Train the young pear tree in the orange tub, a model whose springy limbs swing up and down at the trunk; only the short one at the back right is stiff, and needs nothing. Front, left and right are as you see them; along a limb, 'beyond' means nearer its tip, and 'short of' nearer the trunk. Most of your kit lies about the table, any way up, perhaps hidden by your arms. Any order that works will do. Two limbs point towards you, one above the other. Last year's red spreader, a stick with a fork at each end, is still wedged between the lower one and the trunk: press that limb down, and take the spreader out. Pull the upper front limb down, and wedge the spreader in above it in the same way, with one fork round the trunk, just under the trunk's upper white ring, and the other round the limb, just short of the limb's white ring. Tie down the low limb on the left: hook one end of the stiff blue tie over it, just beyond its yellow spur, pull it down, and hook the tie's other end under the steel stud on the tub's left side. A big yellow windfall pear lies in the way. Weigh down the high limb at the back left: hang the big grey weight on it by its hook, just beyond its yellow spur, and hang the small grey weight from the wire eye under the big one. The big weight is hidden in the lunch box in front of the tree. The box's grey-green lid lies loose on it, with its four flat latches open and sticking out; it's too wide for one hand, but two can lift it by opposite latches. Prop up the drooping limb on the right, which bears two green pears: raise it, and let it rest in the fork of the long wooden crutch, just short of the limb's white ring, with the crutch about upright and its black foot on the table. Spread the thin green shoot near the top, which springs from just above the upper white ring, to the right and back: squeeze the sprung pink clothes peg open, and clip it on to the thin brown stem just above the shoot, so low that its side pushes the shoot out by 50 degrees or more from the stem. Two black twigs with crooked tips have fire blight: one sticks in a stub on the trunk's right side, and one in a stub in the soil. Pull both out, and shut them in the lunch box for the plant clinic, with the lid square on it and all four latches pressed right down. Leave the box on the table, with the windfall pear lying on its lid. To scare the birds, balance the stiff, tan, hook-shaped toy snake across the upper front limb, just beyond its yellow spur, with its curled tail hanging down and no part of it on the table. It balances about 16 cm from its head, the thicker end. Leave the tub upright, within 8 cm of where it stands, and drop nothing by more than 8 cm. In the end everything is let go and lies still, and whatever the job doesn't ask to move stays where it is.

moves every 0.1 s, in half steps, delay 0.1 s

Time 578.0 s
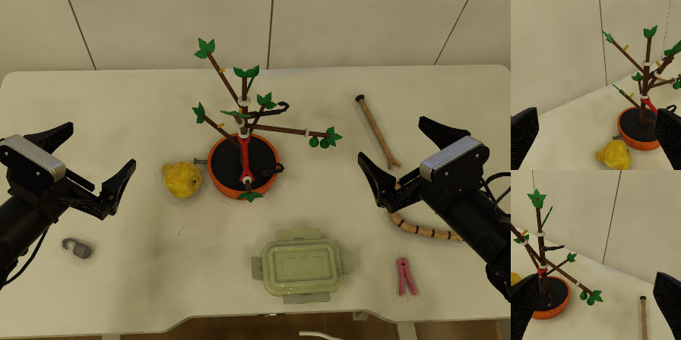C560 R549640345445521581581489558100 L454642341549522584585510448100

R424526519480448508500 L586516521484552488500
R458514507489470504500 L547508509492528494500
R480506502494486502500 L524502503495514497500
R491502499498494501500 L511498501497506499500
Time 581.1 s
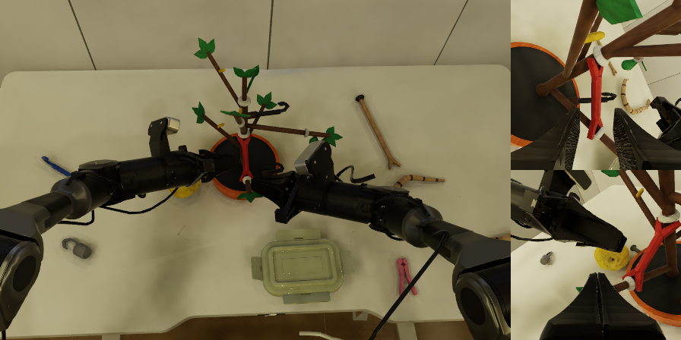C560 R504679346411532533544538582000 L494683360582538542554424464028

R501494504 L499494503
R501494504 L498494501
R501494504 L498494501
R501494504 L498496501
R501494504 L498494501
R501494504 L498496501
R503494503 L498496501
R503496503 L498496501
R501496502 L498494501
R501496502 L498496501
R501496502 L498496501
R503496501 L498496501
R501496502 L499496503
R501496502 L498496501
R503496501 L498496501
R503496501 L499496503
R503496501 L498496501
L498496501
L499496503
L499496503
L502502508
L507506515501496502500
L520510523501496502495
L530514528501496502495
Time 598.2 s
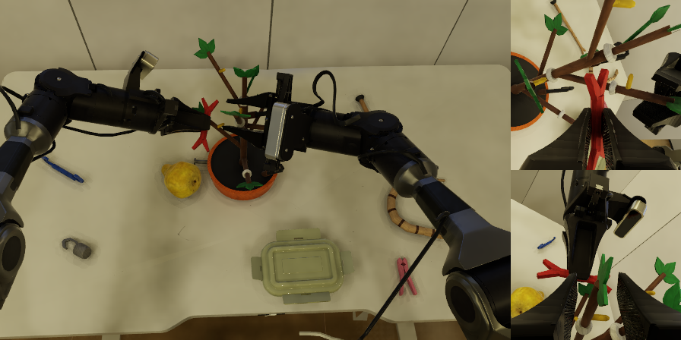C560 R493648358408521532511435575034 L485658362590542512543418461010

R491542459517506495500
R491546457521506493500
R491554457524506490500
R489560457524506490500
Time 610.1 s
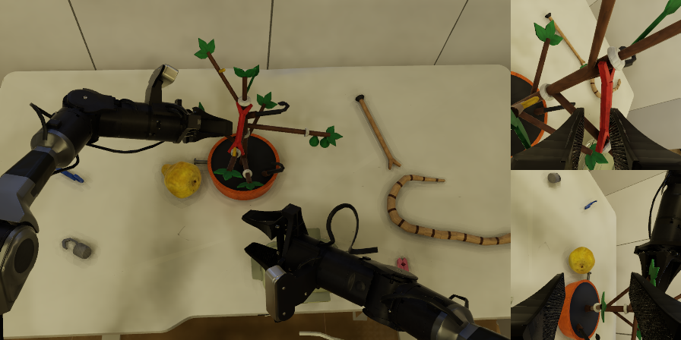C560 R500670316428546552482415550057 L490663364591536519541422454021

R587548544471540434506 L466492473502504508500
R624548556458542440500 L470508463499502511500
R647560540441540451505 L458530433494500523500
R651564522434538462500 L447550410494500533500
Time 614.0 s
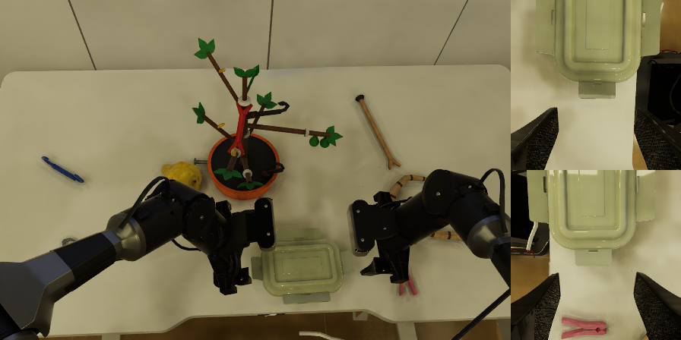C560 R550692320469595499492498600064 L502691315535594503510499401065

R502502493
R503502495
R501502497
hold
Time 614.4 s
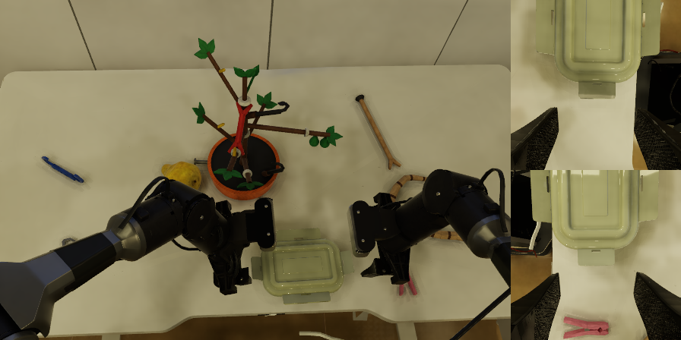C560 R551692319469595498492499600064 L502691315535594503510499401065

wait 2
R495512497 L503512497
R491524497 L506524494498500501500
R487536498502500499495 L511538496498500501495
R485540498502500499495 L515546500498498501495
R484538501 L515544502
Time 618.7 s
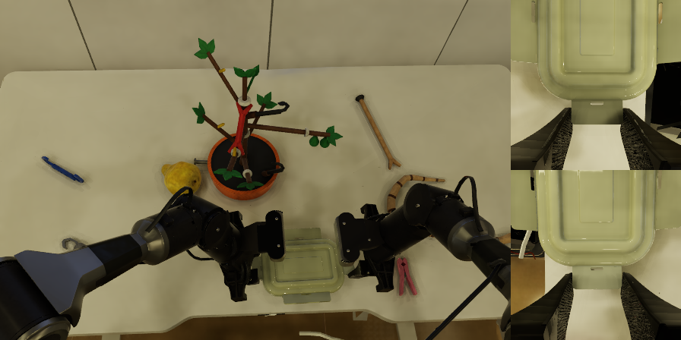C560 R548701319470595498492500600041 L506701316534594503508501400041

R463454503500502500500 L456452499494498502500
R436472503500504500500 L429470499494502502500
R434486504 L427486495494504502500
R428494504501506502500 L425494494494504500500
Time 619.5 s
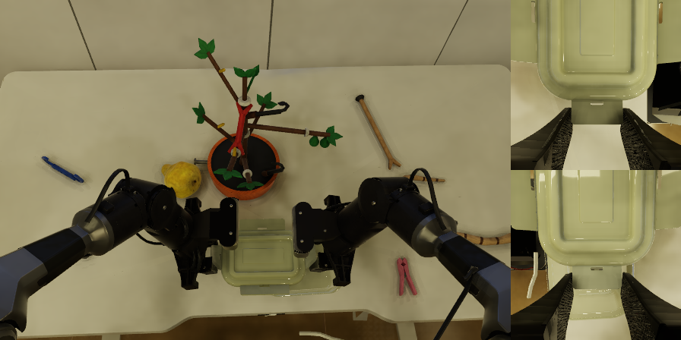C560 R529695319470595499496500600041 L487695318534594502504500400041

R426496506503508501500 L424494497496506499500
R423496507503506501500 L424492497496506499500
R419496508501508502500 L420494498496504499500
R425496507501506502500 L425494496493506498500
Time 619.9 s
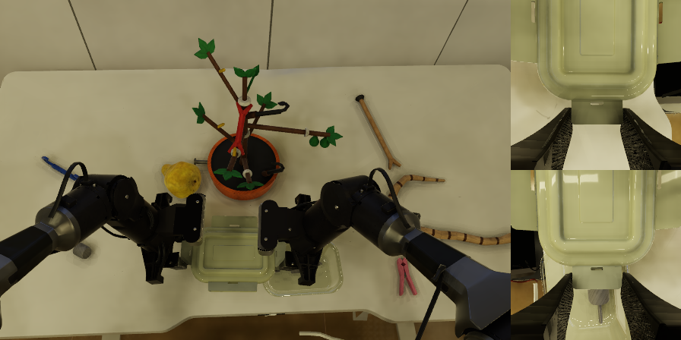C560 R516695320470595501499499600041 L474695320534594501501501400041

R421496503500506500500 L424492497495506497500
R420496500498506501500 L422492497495506497500
R429496499497506499500 L427492495495506497500
R439508500498506501500 L442510495495504497500
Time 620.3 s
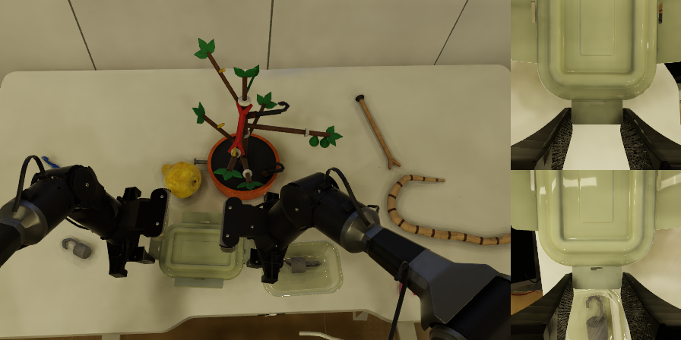C560 R500695321469595502503499600041 L458695322534594500497501400041

R449520503501506502500 L451526496493502498500
R471540501 L471542494493500498500
R487554498498502501500 L487554493494500500500
R496558501 L498558492
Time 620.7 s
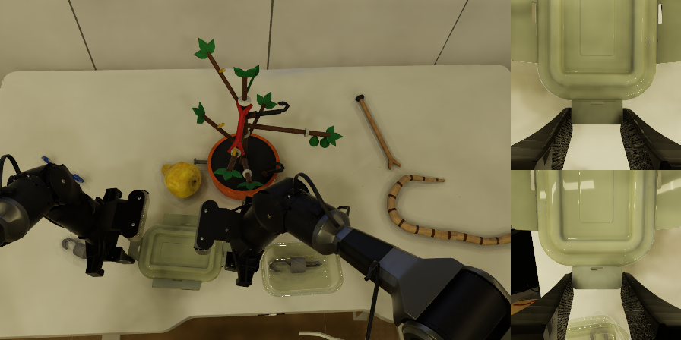C560 R494700320470595502505499600041 L452700322534594499495501400041

R501558502 L500558492495498497500
R503542501 L501540491495498497500
R503534501 L501534491
R501530502 L502530493
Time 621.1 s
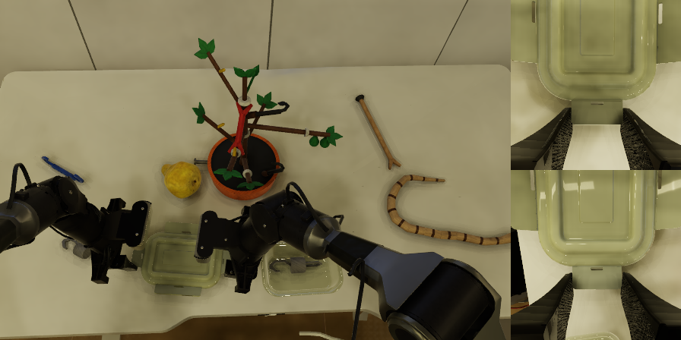C560 R494708320470595502505500600041 L452708322534594499495500400041

R503530501 L502530493
R503524503 L501524491
R503520503 L501518491
R503518503 L501518491
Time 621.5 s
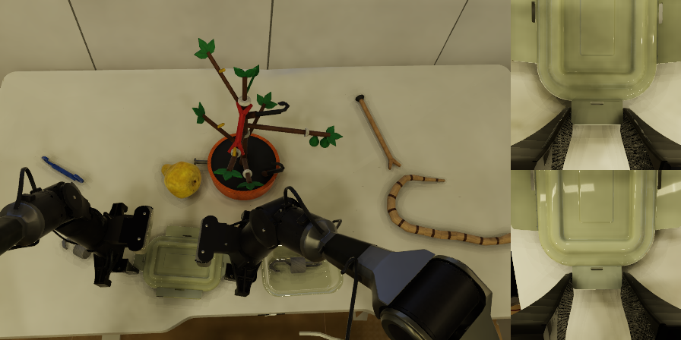C560 R494712320470595502505500600041 L452712322534594499496500400041

R503516503 L501514491
R504514501 L503512491
R504512501 L503510491495498497500
R505506503 L505506494496500499500
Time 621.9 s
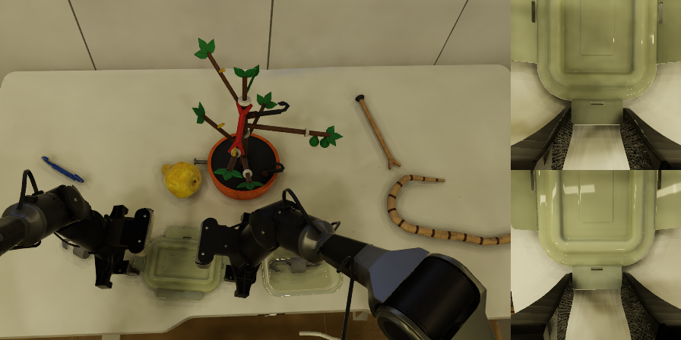C560 R494714320470595502505499600041 L452714322534594499496501400041

R506500505 L503500497498502501500
R506498505 L503498497
R506498505 L505498496
R505500503 L503498497
R505500503 L503498497
L503498495
L503498497
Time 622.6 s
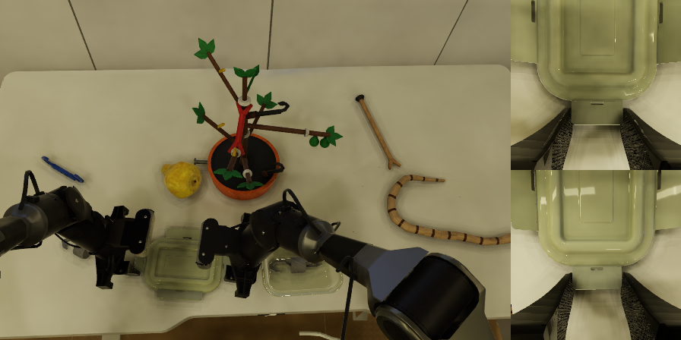C560 R494715320469595502504499600041 L452715322534594499496501400041

L503498497
L503498495
L503498495
L503498495
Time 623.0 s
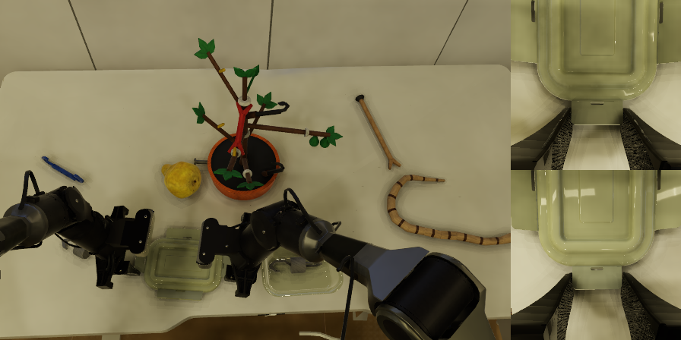C560 R494715320469595502504499600041 L452715322534594499496501400041

L503498495
L503498495
L503498497
L503498497
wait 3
R500498500500502500521 L501498497497502499521
R500498500500500500521 L501498497497502499521
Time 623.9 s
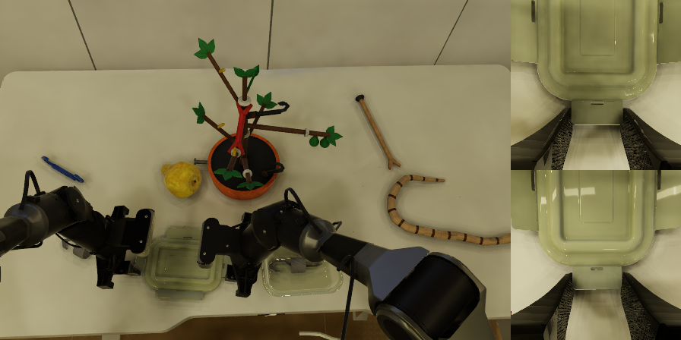C560 R494715320469595502504500600048 L452715323534594499496501400049

R500500500500500500513 L501498497497502499513
L500500494
L500502492
L499502490
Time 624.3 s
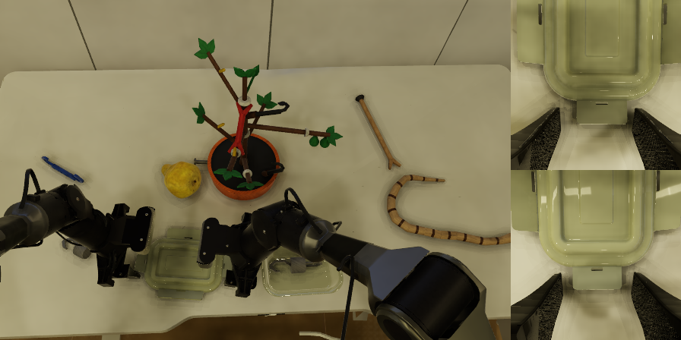C560 R494715320469595502504500600060 L453714323534594500496502400061

L499502490
R503486503 L495490491496500499500
R506472505502500499500 L491478490496498499500
R512456505 L484460490
R517442507 L479448492
R515448508 L479454494
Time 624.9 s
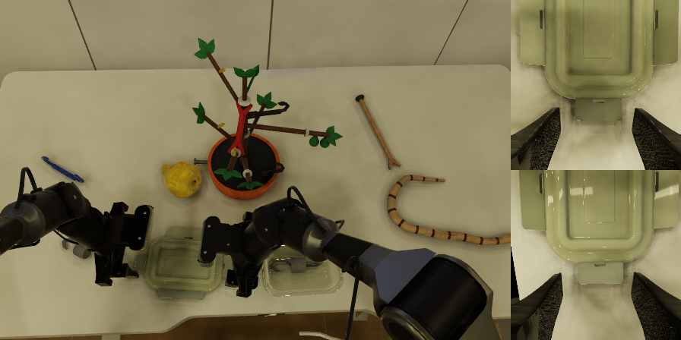C560 R495710320469595501505501600060 L452710323534594500496501400061

R513458508 L483464493
R513460508 L501472483494494495500
R515454508 L516476476495490491500
R525426507 L548466473497482484495
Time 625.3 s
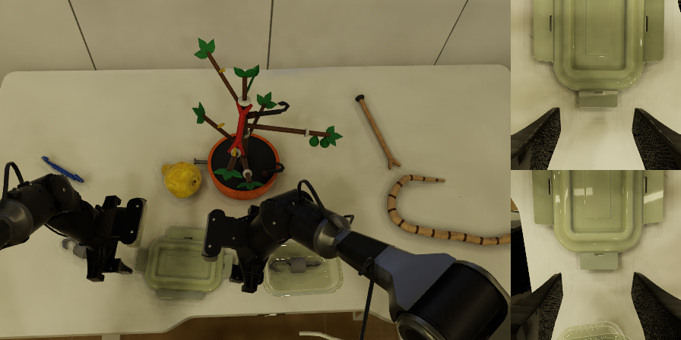C560 R497704319469595501505501600060 L451704323535594501498502400061

R533404504 L578458467498474480495
R570420489506510505500 L604454470499472477490
R606446476507518508500 L614456475500472479493
R635474471507526510495 L618458482500474479492
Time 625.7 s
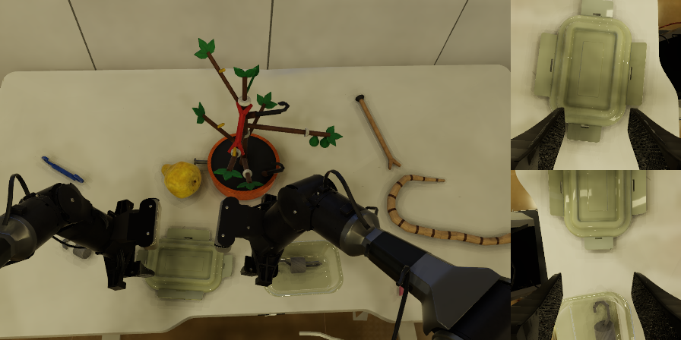C560 R505692318467595502508500600060 L464698318543590504507501400052

R641484475508528512495 L620458488500476481495
R640480486509530514490 L618468489500478485493
R642478492509532514490 L617474493498480488500
R641474511509534516490 L618474495500482487500
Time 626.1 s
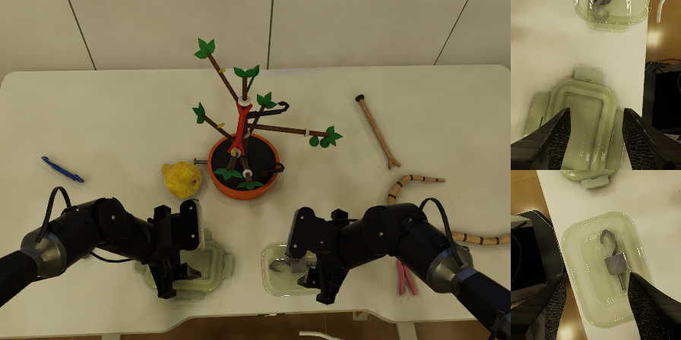C560 R532688313462592511527500596050 L486692315550586510519501402042

R641474521509534516490 L616478495501482489500
R632474541507534517490 L614478496501484491500
R624474549507532517490 L615478498501486491500
R590478547507524515494 L589484502500488494500
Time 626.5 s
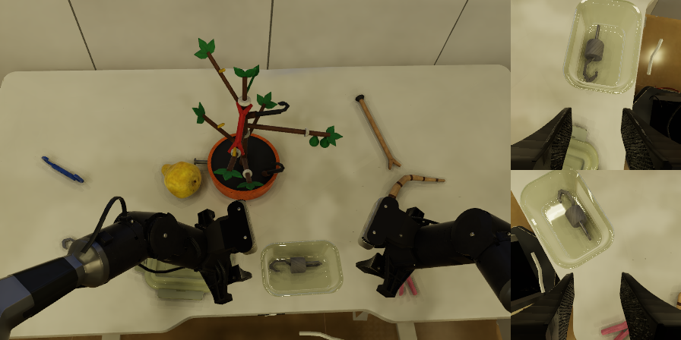C560 R555684319458588524548499587036 L506688314554583514526500403042

R562482546505518511500 L566490505501490496500
R530490528502508506500 L533496506501494497500
R513496515 L513500507
R504498505 L500502508
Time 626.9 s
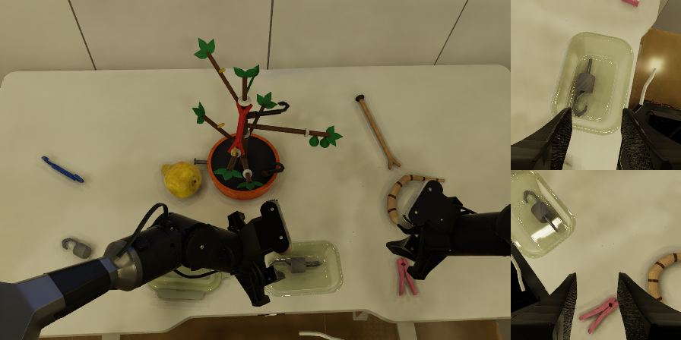C560 R563682324457585529555500583035 L515687313555582516529499404042

R501498504 L498502507
R499498504 L498502507
R499498504 L498502507
R501498504 L498502507
R501498504 L498502507
R499498504 L498502507
R499498504 L498502507
R501498504 L497500505
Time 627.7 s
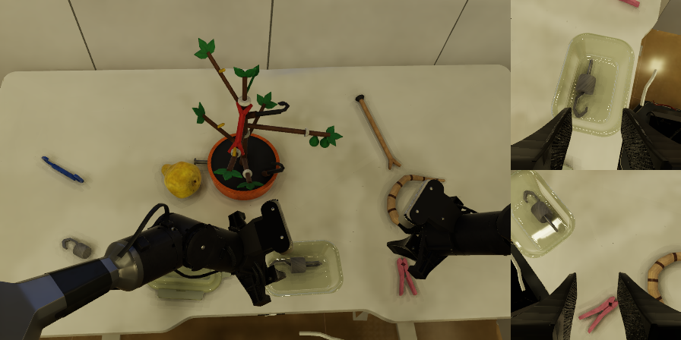C560 R563682324457585529555500583035 L515687313556582516530499404042

R501498504 L499500504
R499498504 L499500504
R499498504 L497500505
R501498504 L497500505
R501498504 L497500505
R499498504 L499500503
R499498504 L499498503
R501498504
R501498504
R499498504
R499498504
R501498504
R501498504
R499498504
R499498504 L487488492499504509500
R501498504 L475478481499506517500
R501498504 L492510494497516543495
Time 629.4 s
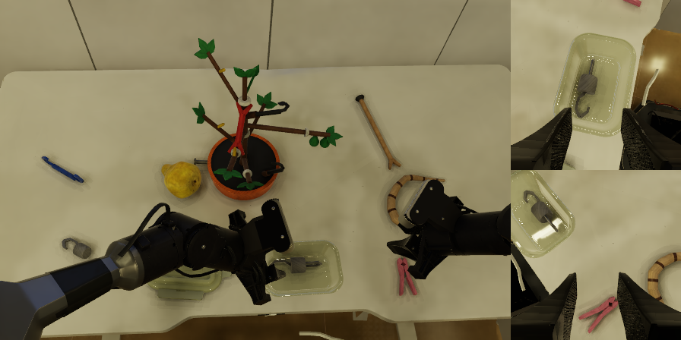C560 R563682324457585529555500583035 L513686314553583516528501404042

R499498504 L513544508494522563495
R499498504 L546580534495522564490
R501498504 L561602548493518559490
R501498504 L555588542493512540490
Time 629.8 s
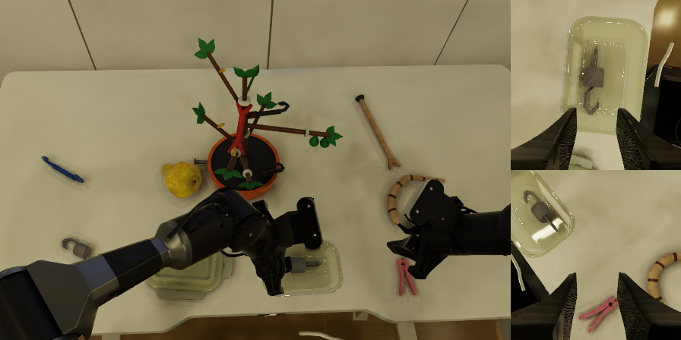C560 R563682324457585529555500583035 L521695320527596511515507401029

R500498506 L542564529496508526490
R501498504 L523532512498504513490
R501498504 L513512502499502504490
R499498504 L505502494501500502491
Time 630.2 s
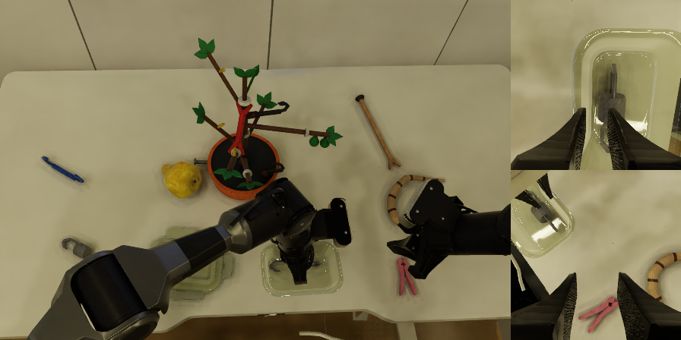C560 R563682324457585529555500583035 L526703324518598509511507401017

R501498504 L501502491499500503495
R501498504 L499508490
R499498504 L496514489497500503500
R501498504 L496520487
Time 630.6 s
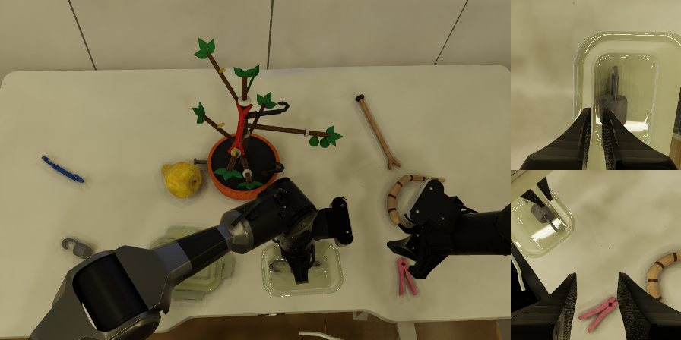C560 R563682324457585529555500583035 L526703325518598510511508401010

R499498504 L496526487
R499498504 L498530488
R501498504 L499530490
R501498504 L499526490
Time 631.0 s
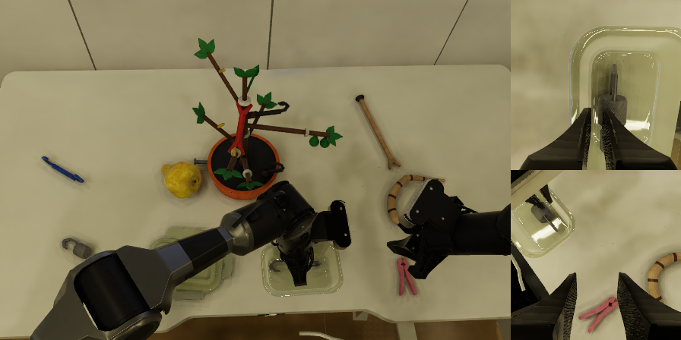C560 R563682324457585529555500583035 L526706324517598509511507401010

R499498504 L499520490
R499498504 L501512491
R501498504 L502508493
R501498504 L500504487499500503500
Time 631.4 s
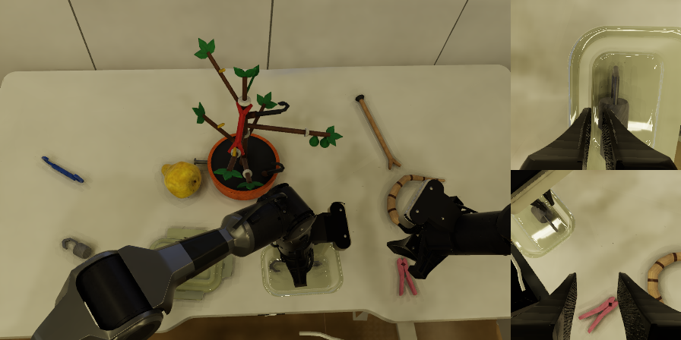C560 R563682324456585529555500583035 L526706325518598510511508401010

R499498504 L498500482
R501498504 L497500471
R501498504 L499502465
R501498504 L500504460
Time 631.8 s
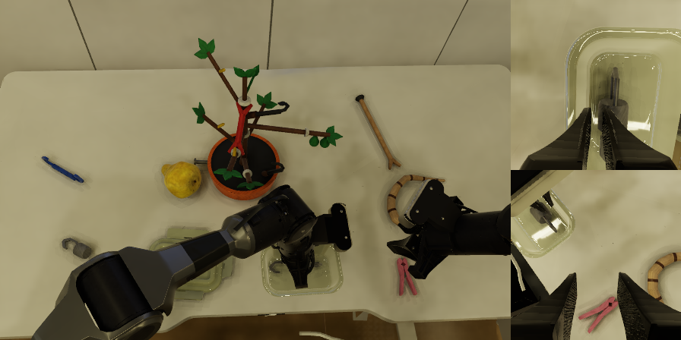C560 R563682324456585529555500583035 L527706323518598510512508401010

R499498504 L502504460
R501498504 L502506460
L500506460
L500494466
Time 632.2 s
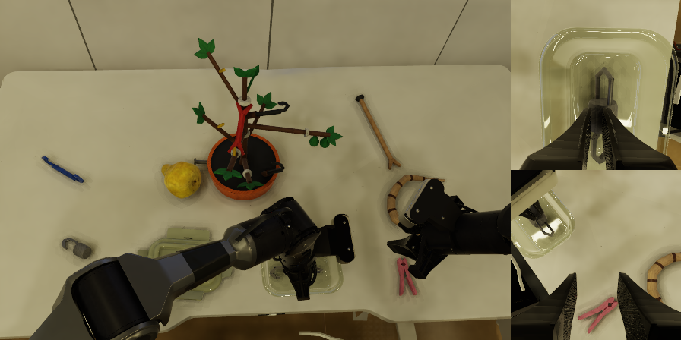C560 R563682324456585529555500583035 L527706318517598510512508401010

L499484471
L491474486494500495517
L482468497489502491517
L476472505486502488524
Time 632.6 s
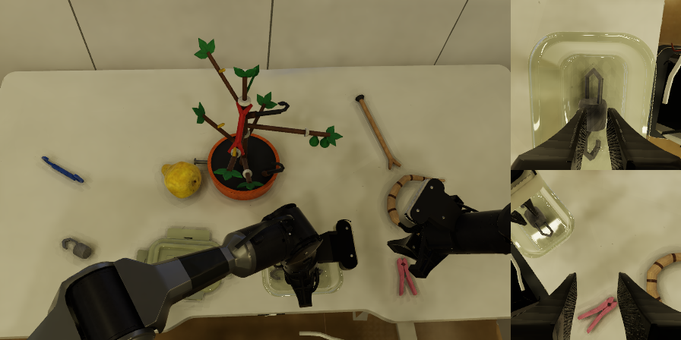C560 R563682324456585529555500584035 L528704316519598509511507401021

L478478509485500486516
L484490503489500491508
L492494496492500496500
L499496490
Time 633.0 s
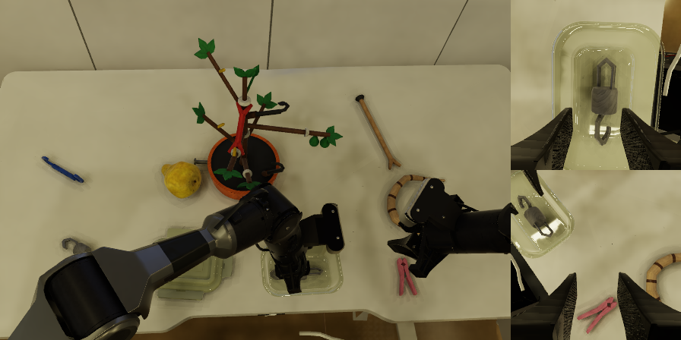C560 R563682324456585529555500584035 L524701319525597504512501401041

L500498487
L500498487
L500498487
L500496487
L500498487
L499498490
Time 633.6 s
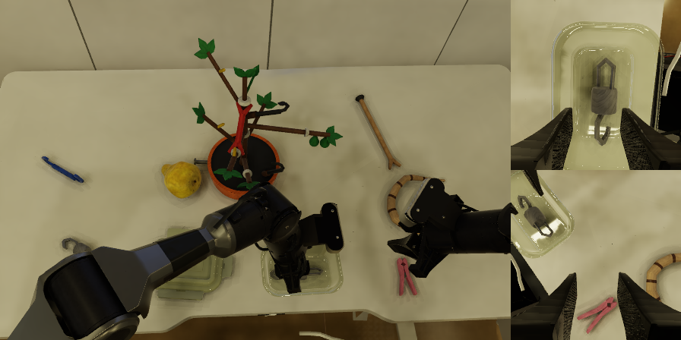C560 R563682324456585529555500584035 L524701319525597504512501401041

L499498490
L499498490
L499498490
L499498490
L500498492
L500498492
L500500494
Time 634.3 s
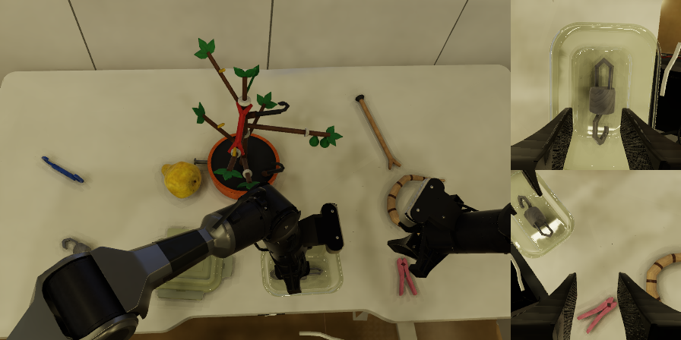C560 R563682324456585529555500584035 L524701319525597503512500401041

L500500494
L500500494
L498500494
L498500494
L498500494
L501500496
L501500496
L501500496
L501500496
L503514491495504504500
L505528488492504509500
L511546488488506514500
L514562490484506517500
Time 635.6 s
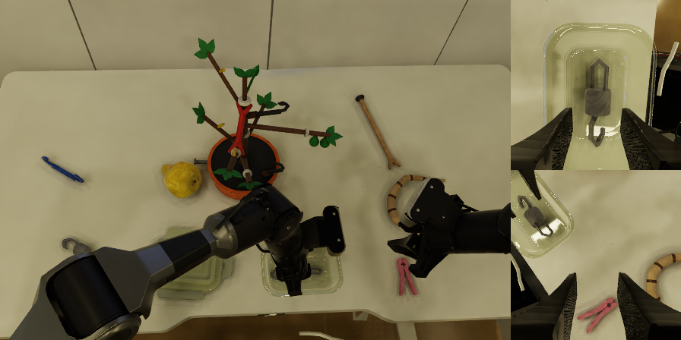C560 R563682324456585529555500584035 L525703317523597500510498401041

L511562495489504512500
L507558496494502506500
L506542498
L509528501
